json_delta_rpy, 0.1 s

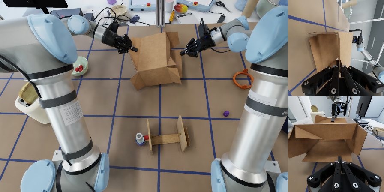R 672 -126 81, -1 82 -57, 100 0 0, 1. L 637 133 146, -19 -89 -41, -2 -42 91, 3. Camera 1 -2 775, 49 10 -87, 6 -100 -8

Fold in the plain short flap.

{"right": {"position": {"x": 3.3, "y": -3.4, "z": 2.5}}, "left": {"grip": 0.00}}
